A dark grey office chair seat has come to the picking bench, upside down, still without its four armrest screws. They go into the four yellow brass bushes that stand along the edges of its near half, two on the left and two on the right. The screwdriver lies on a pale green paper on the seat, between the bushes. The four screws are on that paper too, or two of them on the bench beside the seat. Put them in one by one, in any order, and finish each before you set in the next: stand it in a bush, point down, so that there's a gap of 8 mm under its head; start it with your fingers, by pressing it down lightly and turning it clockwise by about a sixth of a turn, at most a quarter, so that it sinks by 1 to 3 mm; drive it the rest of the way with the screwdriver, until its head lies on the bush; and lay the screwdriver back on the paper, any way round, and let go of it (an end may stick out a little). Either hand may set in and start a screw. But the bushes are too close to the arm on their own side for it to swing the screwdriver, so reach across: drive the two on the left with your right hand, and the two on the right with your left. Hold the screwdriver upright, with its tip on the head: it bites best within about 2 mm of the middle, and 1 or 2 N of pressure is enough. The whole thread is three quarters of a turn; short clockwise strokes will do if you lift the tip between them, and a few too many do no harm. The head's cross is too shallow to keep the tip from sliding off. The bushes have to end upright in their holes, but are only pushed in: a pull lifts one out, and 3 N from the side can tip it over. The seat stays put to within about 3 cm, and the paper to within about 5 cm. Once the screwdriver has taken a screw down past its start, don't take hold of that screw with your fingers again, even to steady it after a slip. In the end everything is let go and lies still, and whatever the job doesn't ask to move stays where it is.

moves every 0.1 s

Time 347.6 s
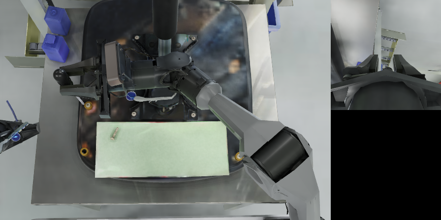C573 R449675320401497489511496401024 L415700306489587549402499480023

R502512500505498499490
R502511500504499500490
R502510500
R501516500501500498490
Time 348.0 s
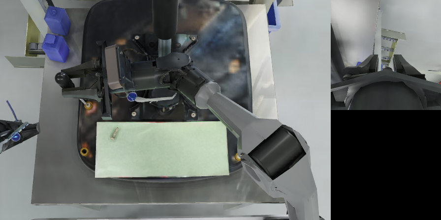C573 R449678320401498488512500401024 L415700306489587549402499480023

R501523501500500496490
R501526504500508495490
R501531507499516493490
R501530509499523493490
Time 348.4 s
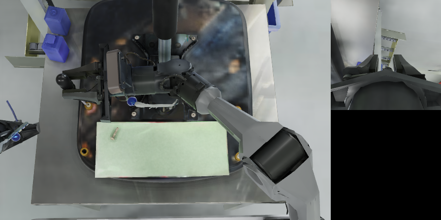C573 R449679320400498496504501400024 L415700306489587549402499480023

R501529510498526493490
R503529510497526493490
R503529509497525492490
R504530507498525491490
